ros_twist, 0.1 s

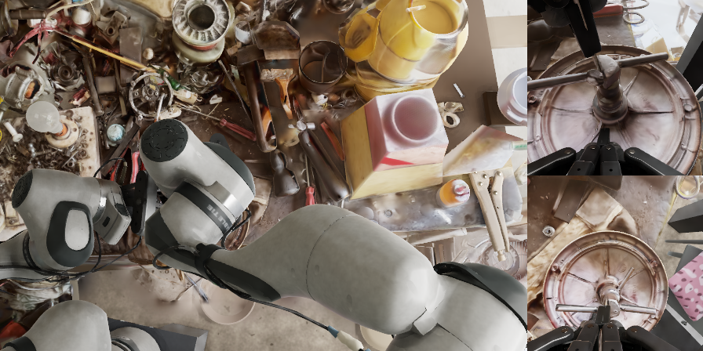R 333 222 124, -10 -5 -99, -81 -57 11, 3. L 318 268 29, 11 -66 -74, -99 -15 0, 0. Camera 187 60 1212, 21 4 -98, 20 -98 0

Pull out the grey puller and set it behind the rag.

right_twist: {linear: {x: 0.003, y: 0.002, z: -0.003}, angular: {x: 0.03, y: -0.01, z: 0.00}}
right_gripper: {position: 0.000}
left_twist: {linear: {x: 0.000, y: 0.000, z: 0.000}, angular: {x: 0.00, y: 0.00, z: 0.00}}
left_gripper: {position: 0.000}
